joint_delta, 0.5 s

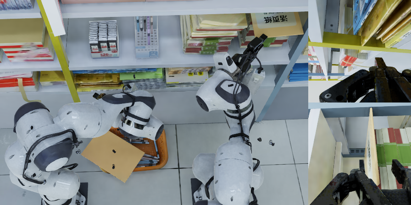R joints -14 -59 6 -159 -104 145 20, 414 -472 174, 71 -71 2, 3 -1 -100, 48. L joints -18 -2 -43 -145 64 90 113, 374 167 -119, 62 75 -23, -3 -28 -96, 1. Camera -415 -46 1306, 46 -2 -89, -4 -100 0

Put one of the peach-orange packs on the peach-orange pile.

R501577514546464475551456 L498499502500498500501499
